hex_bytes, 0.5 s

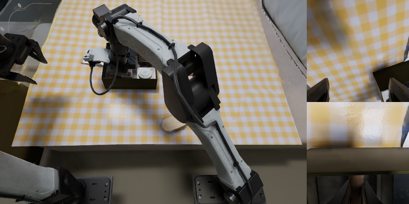R -139 504 344, -28 96 0, -3 -1 100, 14. L -330 375 264, 16 98 8, 25 -12 96, 66. Camera 551, 0 91 41, 100 0 0

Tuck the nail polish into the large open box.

7FF7FC804800800800FFF800800800800800800542
